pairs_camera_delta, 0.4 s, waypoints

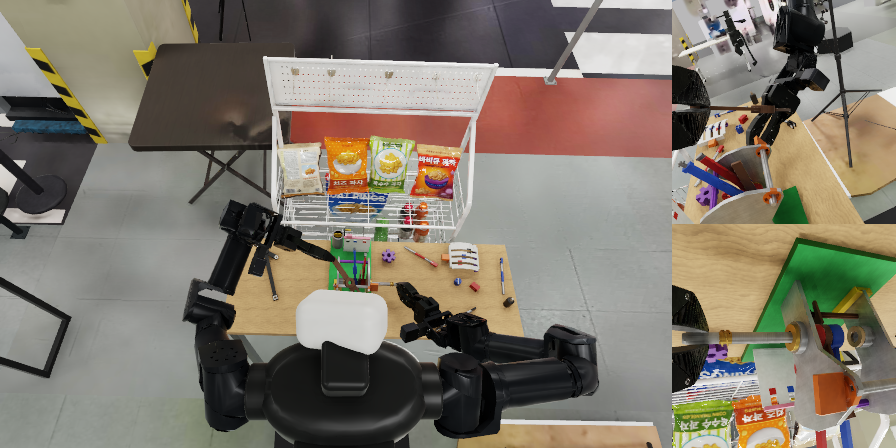R 214 210 1351, -47 -45 76, 3 -87 -50, 11. L -15 99 1142, 83 41 38, -44 6 90, 4. Camera 1347, 1 -50 -86

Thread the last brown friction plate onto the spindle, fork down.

R: position x=-1 y=+0 z=+0 grip=-11 | L: position x=+18 y=-6 z=+1 rotation rx=+13.3 ry=-9.6 rz=+6.9 grip=-4
